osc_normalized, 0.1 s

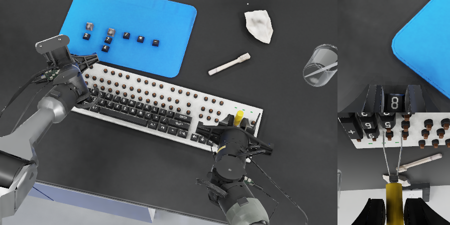R 457 -119 117, 79 -6 -61, 8 100 0, 13. L 561 336 32, 58 45 -68, 59 -81 -3, 16. Camera 114 -38 990, 36 8 -93, 21 -98 0

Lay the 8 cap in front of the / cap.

[0.000, 0.000, 0.000, 0.000, 0.000, 0.000, 1.00, 0.038, -0.047, 0.028, -0.011, 0.006, -0.065, 1.00]
